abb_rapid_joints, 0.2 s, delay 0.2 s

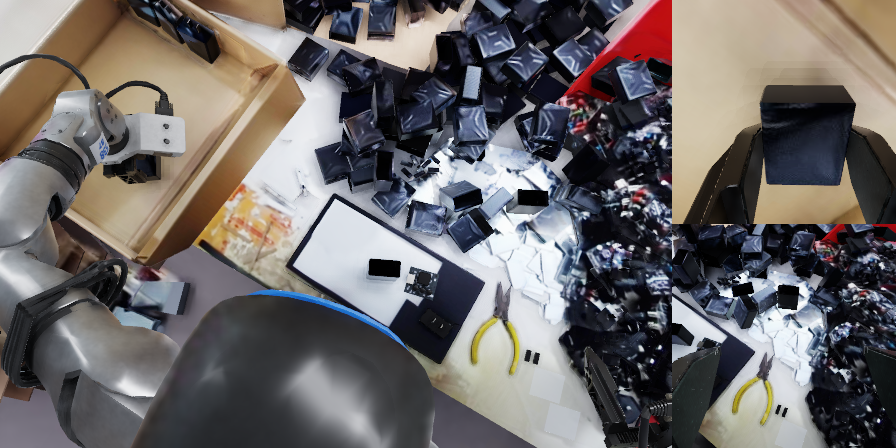R joints 13 -35 -69 -49 14 75 83, 167 -270 248, 75 34 -57, 39 -92 -3, 82. L joints -50 75 -67 34 -14 12 -54, 235 342 36, -1 -2 -100, -92 -40 1, 42. Camera 94 3 760, 20 6 -98, 31 -95 0
T_ROB_R: MoveAbsJ [12.7,-35.3,-68.9,-49.1,14.1,74.8,83.3], vmax, fine, tool0;
T_ROB_R: g_MoveTo 81.8;
T_ROB_L: MoveAbsJ [-49.6,74.9,-67.0,33.5,-14.3,11.7,-54.0], vmax, fine, tool0;
T_ROB_L: g_MoveTo 41.8;

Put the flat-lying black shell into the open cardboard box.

T_ROB_L: MoveAbsJ [-48.2,70.1,-67.4,43.7,-14.0,6.6,-52.3], vmax, fine, tool0;
T_ROB_L: g_MoveTo 28.9;
